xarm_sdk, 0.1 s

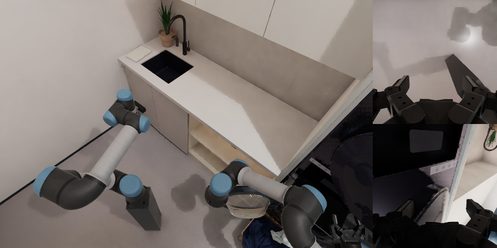R -198 -792 1084, 93 0 36, 5 99 -14, 85. L 326 255 1067, -2 2 -100, -66 -75 0, 85. Camera -414 -53 2114, 59 -1 -81, -1 -100 0
right.set_servo_cartesian([-198.5, -792.3, 1083.7, -21.0, 67.1, -22.6])
right.set_gripper_position(850)
left.set_servo_cartesian([325.7, 254.8, 1067.1, -179.8, 1.4, -41.4])
left.set_gripper_position(849)

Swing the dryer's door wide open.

right.set_servo_cartesian([-206.6, -778.0, 1086.6, -21.2, 66.5, -20.8])
left.set_servo_cartesian([325.6, 254.8, 1067.0, -179.8, 1.4, -41.4])
